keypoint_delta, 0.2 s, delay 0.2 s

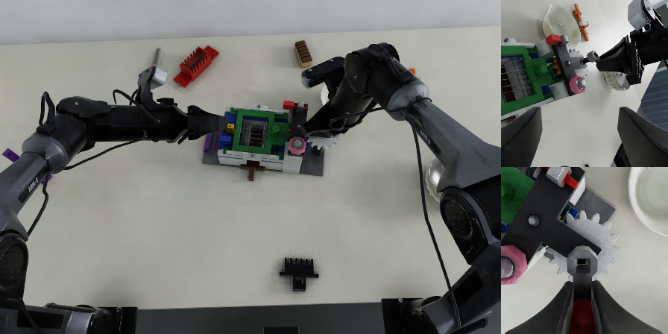R 149 678 376, -7 99 10, 90 2 44, 14. L -84 597 344, 84 48 25, 54 -74 -41, 60. Camera 830, -2 92 40, 100 2 0

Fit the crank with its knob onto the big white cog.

R501515500512500504488499492 L500500500497503502502497498
